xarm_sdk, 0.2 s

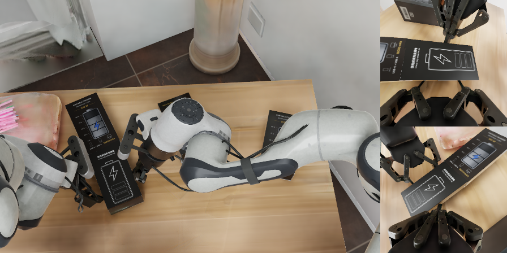R 459 130 50, -2 41 -91, 97 -22 -12, 0. L 424 242 22, 4 -49 -87, -91 -38 17, 87. Camera -31 -9 1274, 46 -1 -89, -2 -100 0
right.set_servo_cartesian([459.1, 129.7, 50.1, -172.6, -22.9, 74.1])
right.set_gripper_position(0)
left.set_servo_cartesian([424.5, 242.1, 21.6, 168.7, -27.4, -62.0])
left.set_gripper_position(845)

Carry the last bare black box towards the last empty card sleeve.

right.set_servo_cartesian([452.2, 162.5, 44.8, -169.4, -24.4, 75.8])
right.set_gripper_position(1)
left.set_servo_cartesian([437.0, 227.3, 26.4, 166.8, -29.5, -60.5])
left.set_gripper_position(848)
